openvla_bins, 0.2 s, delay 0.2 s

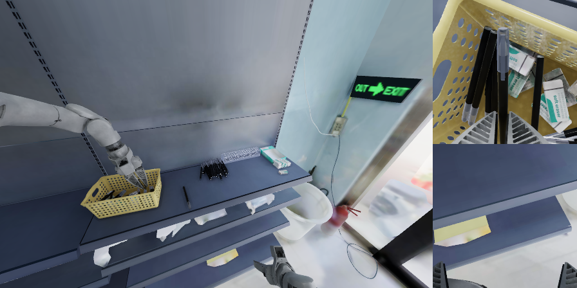R 259 605 668, 1 50 86, 100 -2 0, 119. L -369 211 671, 20 82 53, -77 47 -44, 10. Base. Camera 593, 0 -86 -50

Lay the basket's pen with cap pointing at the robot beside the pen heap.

128 128 128 128 128 128 253 127 119 124 130 123 132 12 128 128 128
